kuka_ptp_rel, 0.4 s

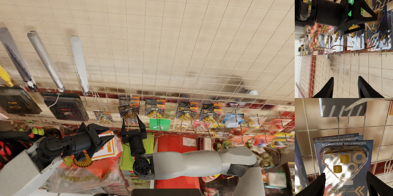R joints -59 -25 83 125 118 10 82, 503 119 486, 97 23 -1, -23 97 1, 57. L joints -28 85 54 -140 -78 -51 -10, 381 184 635, 47 -70 -54, 83 56 0, 33. Camera 79 53 1434, 49 -1 -87, 0 -100 1

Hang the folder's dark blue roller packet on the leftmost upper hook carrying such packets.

R: PTP_REL {A1 0.67, A2 -1.39, A3 0.79, A4 5.40, A5 0.34, A6 1.01, A7 2.25}
R: GRIP(57.5)
L: GRIP(34.9)
